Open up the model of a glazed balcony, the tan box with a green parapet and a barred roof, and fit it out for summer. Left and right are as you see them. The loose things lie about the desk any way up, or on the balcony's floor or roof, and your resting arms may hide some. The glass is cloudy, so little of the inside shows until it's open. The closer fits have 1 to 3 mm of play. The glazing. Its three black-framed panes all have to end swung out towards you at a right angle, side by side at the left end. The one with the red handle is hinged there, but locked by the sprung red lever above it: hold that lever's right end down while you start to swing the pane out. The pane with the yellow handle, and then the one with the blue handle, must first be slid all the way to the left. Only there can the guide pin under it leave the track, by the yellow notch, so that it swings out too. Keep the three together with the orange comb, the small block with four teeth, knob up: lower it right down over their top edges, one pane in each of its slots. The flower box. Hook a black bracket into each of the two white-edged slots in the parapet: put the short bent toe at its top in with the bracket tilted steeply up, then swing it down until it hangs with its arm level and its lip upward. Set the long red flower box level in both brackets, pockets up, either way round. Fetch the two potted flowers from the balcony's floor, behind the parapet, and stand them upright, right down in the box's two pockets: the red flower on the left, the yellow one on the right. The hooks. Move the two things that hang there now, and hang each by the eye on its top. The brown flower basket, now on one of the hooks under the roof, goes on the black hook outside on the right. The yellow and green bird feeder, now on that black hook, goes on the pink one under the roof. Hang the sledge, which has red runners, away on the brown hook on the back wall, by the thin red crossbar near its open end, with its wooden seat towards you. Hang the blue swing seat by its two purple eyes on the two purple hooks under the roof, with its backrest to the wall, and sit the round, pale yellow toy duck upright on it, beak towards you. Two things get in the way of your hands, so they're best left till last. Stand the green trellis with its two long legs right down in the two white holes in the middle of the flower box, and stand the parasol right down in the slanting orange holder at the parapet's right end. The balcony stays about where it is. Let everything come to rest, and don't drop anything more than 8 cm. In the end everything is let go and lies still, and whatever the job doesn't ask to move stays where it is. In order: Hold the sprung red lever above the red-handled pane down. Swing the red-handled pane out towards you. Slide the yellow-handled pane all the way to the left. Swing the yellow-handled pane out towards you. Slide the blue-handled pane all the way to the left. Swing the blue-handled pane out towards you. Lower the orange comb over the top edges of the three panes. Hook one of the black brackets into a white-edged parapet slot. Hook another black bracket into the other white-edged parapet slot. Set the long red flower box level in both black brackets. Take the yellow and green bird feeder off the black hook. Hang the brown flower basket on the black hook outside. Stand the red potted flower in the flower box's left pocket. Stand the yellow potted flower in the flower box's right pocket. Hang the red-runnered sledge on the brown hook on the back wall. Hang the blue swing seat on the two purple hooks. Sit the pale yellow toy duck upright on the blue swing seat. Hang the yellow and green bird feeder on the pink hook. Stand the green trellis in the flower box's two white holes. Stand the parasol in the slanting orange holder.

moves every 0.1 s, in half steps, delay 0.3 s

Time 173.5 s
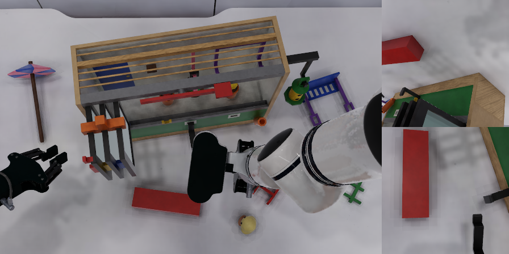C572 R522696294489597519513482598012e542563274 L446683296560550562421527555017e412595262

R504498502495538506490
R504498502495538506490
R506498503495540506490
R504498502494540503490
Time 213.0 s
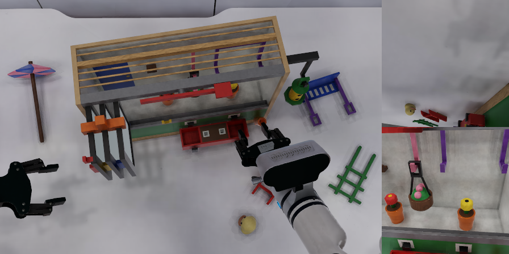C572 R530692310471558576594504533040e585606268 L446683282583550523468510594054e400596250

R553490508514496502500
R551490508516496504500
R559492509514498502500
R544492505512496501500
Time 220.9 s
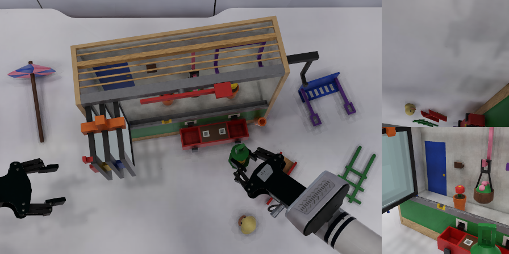C572 R522693298433542561568500573023e591609263 L446683282583550523468510594054e400596250

R449510468498482502490
R449510468500482502490
R444512463502480502490
R433512454502476504490
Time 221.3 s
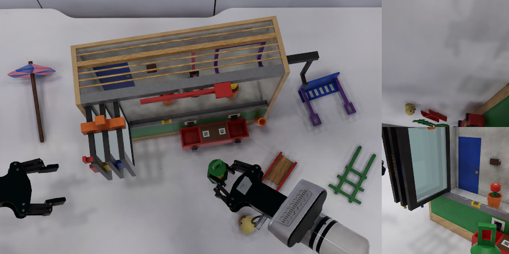C572 R512696291426542552558501582023e587612263 L446683282583550523468510594054e400596250

R451510466500484502490
R451510466500484502490
R444514459502480504490
R433516452503476506490
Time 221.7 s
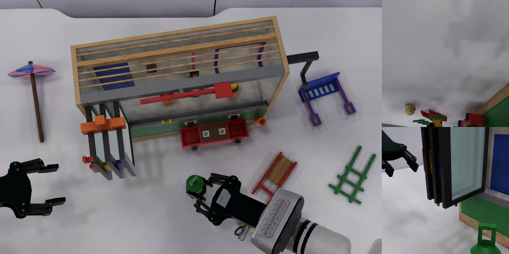C572 R503698284419540542547501588023e582615264 L446683282583550523468510594054e400596250

R450512464502484504490
R457514467502486504490
R461520469502486504490
R459520469502486504490
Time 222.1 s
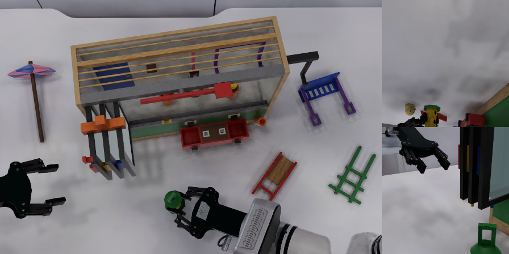C572 R493700277413538532535501594023e576618262 L446683282583550523468510594054e400596250

R465518472500488504490
R478510483500494502490e496516483
R487512490e502516480
R499520494
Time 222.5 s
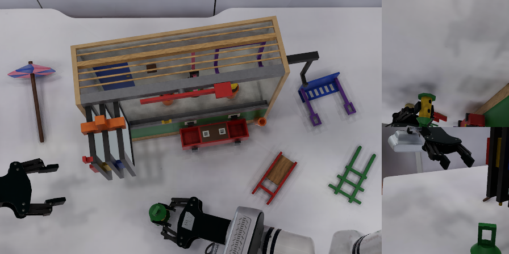C572 R486704272410535524526501596023e571623259 L446683282583550523468510594054e400596250

R498522496
R493516493
R492512495500498502490
R494512495
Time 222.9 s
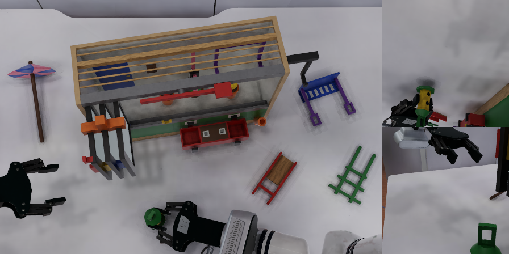C572 R484707271409535523525501597023e570626256 L446683282583550523468510594054e400596250

R496512498
R494510497
R494504497
R496500498
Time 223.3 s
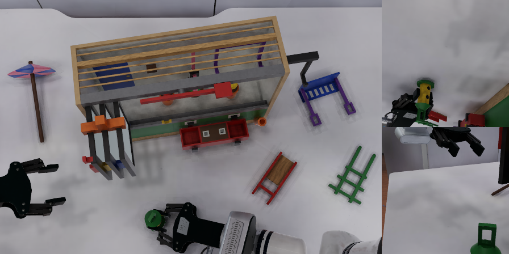C572 R484710270409535522524501597023e569628253 L446683282583550523468510594054e400596250

hold
hold
hold
hold
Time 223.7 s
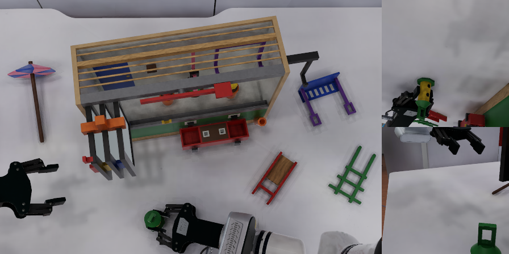C572 R484711270409534522524501597023e568629251 L446683282583550523468510594054e400596250

hold
R498500498500500500523
R498500500500500500523
R498500500500500500517
R500500502
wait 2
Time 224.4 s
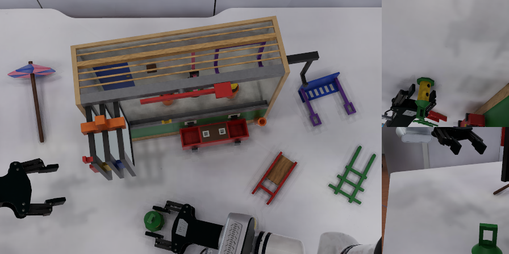C572 R483711270409534522524501597043e568629251 L446683282583550523468510594054e400596250

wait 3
R502500500
R506498499
R510498497
R512496499
R514496500
R516494498
